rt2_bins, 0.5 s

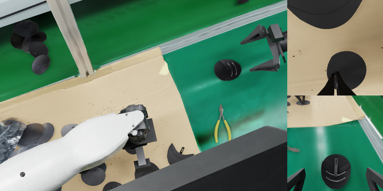R 440 -432 93, 15 87 -46, 98 -18 0, 88. L 344 -29 19, 0 0 -100, 18 98 0, 3. Camera 150 30 989, 31 -13 -94, -38 -92 0

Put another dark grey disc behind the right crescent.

0 128 128 128 128 128 128 5 127 129 126 129 128 129 198
